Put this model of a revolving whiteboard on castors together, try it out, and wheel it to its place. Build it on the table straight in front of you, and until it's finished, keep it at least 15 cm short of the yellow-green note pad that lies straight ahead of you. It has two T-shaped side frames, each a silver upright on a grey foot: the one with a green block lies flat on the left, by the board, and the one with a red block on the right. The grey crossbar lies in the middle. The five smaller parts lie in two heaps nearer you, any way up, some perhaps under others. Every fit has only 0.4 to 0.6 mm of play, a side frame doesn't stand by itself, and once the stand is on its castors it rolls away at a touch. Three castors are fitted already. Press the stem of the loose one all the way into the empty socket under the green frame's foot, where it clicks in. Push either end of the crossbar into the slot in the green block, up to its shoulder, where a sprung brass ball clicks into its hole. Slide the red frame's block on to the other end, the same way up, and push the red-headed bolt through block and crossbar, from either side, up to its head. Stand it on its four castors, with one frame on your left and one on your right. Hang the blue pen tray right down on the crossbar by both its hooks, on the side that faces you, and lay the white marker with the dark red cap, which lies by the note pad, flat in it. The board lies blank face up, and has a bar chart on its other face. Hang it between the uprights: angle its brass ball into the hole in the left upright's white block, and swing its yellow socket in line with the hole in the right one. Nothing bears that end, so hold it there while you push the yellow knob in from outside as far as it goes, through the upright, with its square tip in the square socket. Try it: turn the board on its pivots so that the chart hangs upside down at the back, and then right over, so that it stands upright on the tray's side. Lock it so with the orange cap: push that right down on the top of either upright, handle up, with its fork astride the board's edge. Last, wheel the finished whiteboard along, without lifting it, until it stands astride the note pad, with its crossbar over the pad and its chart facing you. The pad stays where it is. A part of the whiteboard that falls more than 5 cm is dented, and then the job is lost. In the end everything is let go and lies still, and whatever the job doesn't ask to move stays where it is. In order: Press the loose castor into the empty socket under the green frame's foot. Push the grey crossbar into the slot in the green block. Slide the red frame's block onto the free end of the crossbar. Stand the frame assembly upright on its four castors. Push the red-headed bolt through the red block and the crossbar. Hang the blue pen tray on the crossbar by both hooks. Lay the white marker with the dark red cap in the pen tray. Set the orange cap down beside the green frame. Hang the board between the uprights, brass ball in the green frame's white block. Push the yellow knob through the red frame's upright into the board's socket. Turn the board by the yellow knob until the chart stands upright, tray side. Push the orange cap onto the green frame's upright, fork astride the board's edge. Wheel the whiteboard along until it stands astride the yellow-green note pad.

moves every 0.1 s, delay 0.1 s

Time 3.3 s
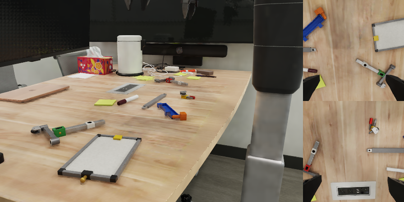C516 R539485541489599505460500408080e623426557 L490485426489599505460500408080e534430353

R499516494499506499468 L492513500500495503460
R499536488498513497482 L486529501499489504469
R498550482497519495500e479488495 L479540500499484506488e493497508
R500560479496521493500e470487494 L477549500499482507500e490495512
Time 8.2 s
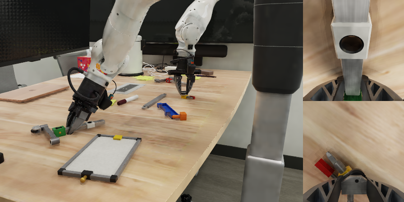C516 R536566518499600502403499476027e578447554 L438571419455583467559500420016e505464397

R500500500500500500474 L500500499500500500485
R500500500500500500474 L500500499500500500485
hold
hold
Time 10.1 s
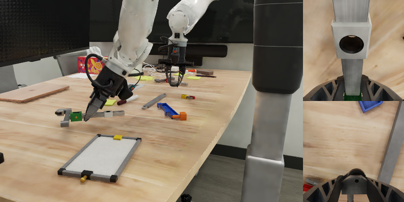C516 R522556509495600501405495532027e575450552 L453562426445583490516499401016e508451383

R479510474496530500490 L528499513501522500490
R481511474495530499490 L528499513500522500490
R477507476497530500490 L528499512500523500490
R474506476498531500490e476508478 L528499512500523500490
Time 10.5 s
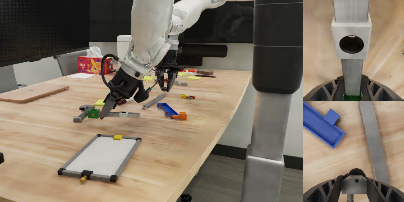C516 R513558500493600497429497570027e568458547 L465562431445583510482499402016e511448376

R474506474497532500490e477510476 L527499511500522500490
R474506473496532500490 L527499512500522500490
R474506474496531500490 L527499512500522500490e506496489
R475506474496529500490 L527499512501523500490e506496490
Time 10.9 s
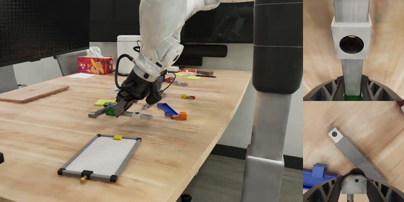C516 R502560491492600496470502595027e560461538 L476563436451583527450499413016e513445373

R476506474496529499490e481505472 L527499512501522500490
R476506474496529499490e483509473 L526499511500522500490
R474505476497529499490 L527499513500523500490
R476506473495530499490 L524500511500521501490
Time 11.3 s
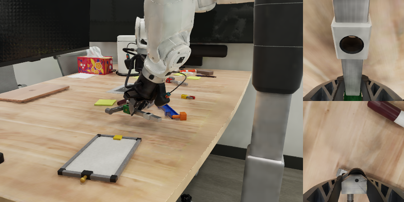C516 R491562482490599494516508598027e553466528 L488563441464583542424500435016e514443372

R477507473495530499490 L523502510500519501490
R478507473495529499490e495536475 L515506507500512500490
R477507473495529499490e497540472 L508510505500507500490e496508503
R482513471492531497490 L503513503500503500490e496512502
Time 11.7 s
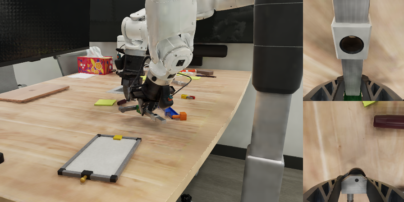C516 R479562473486599493558514580027e550474517 L495565444472583548413499451016e512443375

R481512471493530497490 L501514502
R483508472495525498490 L500511502
R487509473496520498490e500520460 L499509502
R496510478497511499490e503520471 L499506502
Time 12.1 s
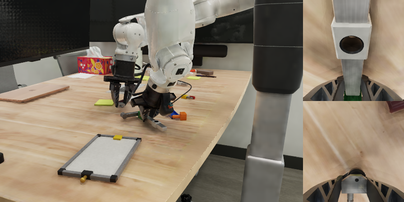C516 R470565465484598492584518551027e549482505 L496571444473583548413500451016e511446376

R508516479497505498490 L499503502
R507511488 L499502501
R503505493
R502503497
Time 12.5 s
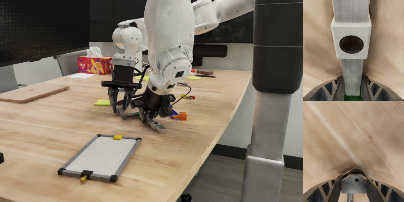C516 R472569460486598490586517547027e549486499 L495571444472583549413499451016e511448376

R501502498
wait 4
R501501498
R501500498
R501500497
R501501496501500499490
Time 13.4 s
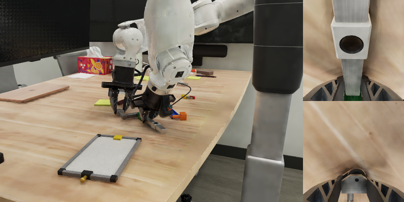C516 R472569459485598490587517547027e549486498 L495571444472583549413499451016e511448376

R503501493499500498490
R505500490497499498490
R506501490496500498490
R504501494
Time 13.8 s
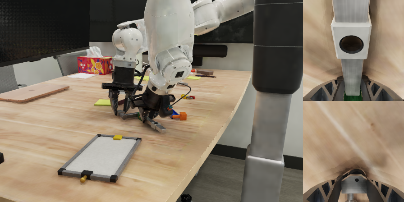C516 R474570456488599488587517547027e549486497 L495571444472583549413499451016e511448376

R503500496500502500490
R503499496502505501490
R503499496504503502490e503507502
R503499497505500503490e503506500
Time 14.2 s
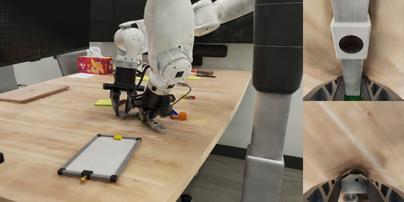C516 R474570455486599492588516544027e550487497 L495571444472583549413499451016e510448376

R503500494503498502490
R502499495503495501490
R502500494500494499490
R503500493498493498490
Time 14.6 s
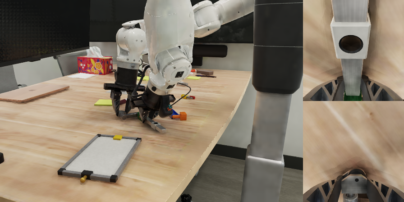C516 R475570454484599495586516549027e550488497 L495571444472583549413499451016e510448376

R503501494495496497490
R503501495494499496490
R503501496495502497490
R503501497496505498490
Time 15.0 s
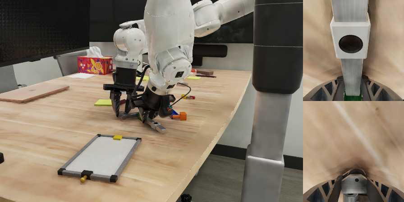C516 R475570453488599489585516550027e550488496 L495571444472583549413499451016e510448376

R502500498500504500490
R501499500504501502490
R501499499503499501490
hold
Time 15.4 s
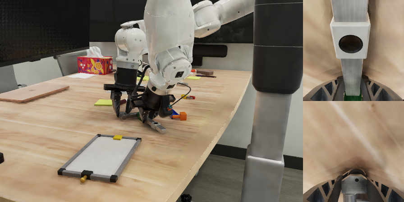C516 R476570453486599492586516547027e550488496 L495571444472583549413499451016e510448376

hold
hold
hold
R501500500500500500514 L500501500500500500516
R500500500500500500511 L500500500500500500516
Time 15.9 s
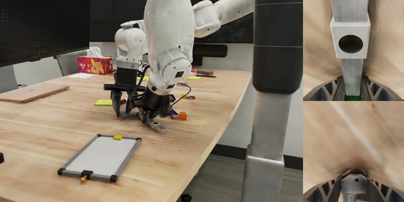C516 R476570452486599491586516548028e550488496 L495571444472583549413499451018e510448376

R500500500500500500508 L500500500500500500512
hold
R500496501 L501496498
R500492501 L502492496
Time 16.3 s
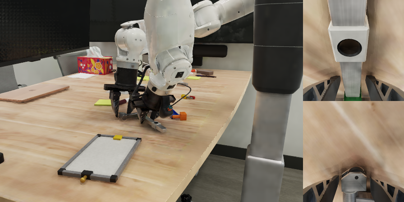C516 R476569452487599491586516548037e550488497 L495571444472583548413499451030e511447375

R501483504 L505485493
R502475506500499501500 L507479491500499499500
R504478514500491505500 L511480496502494492500
R506484521501485509500 L513483502503490486500
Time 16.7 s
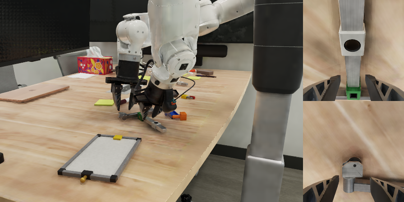C516 R478561452485598490582518554037e551487506 L499565440475584548415504448030e514443371

R510494532502479511500 L514487508503486481500
R512498536502474513500 L515489513504482478500
R514500539503473513500 L513488514505482477500
R515500539503473513500 L512488510505483476500
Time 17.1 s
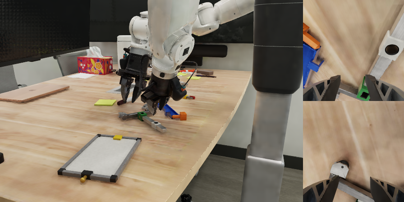C516 R483559463472595484552529580037e558487525 L507561443493588547437532430030e518441366

R514499539503474514500 L506486504504482477500
R514499540503474513500 L504485500504481477500
R515499539503474513500e536496540 L501483498504481477500e513506481
R514498538502474513500e538497536 L500482497504482477500e513506482
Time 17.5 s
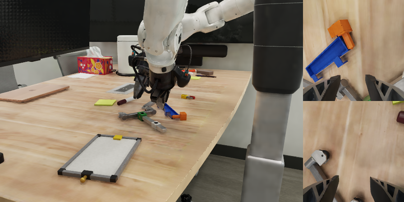C516 R489558475462588473507532594037e570484543 L511556443512585552475553419030e522442360

R517501536502474512500 L496480496504482477500
R517501538503475512500 L494480494504481477500
R516500538503474512500 L492479492503481477500
R514499538503474513500 L492479491503482476500
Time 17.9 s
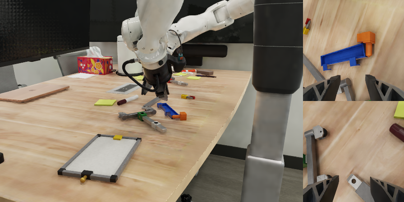C516 R496558486461581457461527588037e582480554 L511547441526574562519559421030e526443355

R514499538503474513500 L488478489503482477500
R513498538503474513500 L486478487503481477500e505494497
R512497538503474514500 L483477485503481477500e503492500
R512497537503474514500e515494507 L481476484503482477500
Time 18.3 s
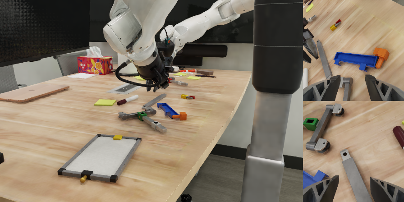C516 R502558498466575443424513563037e589475559 L506537437532559574560548436030e527440355

R510500531503478511500e510499504 L476477478502482477500
R508504523502482509500 L473478472501482476500e496491509
R504508510501490505500 L469480465501483477500e500502499
R500510501501497501500 L465478463503482477500
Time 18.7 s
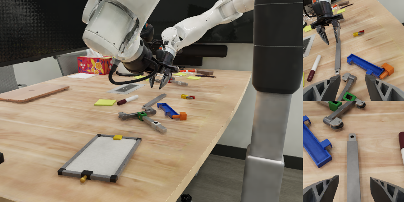C516 R505559508471572437409500542037e592474560 L496526428530544585587524457030e526437357

R499508494 L468482466502485480500
R499505495 L474486471502487483500e513523478
R500503498 L483490482502491490500e514521479
L488491491502494495500
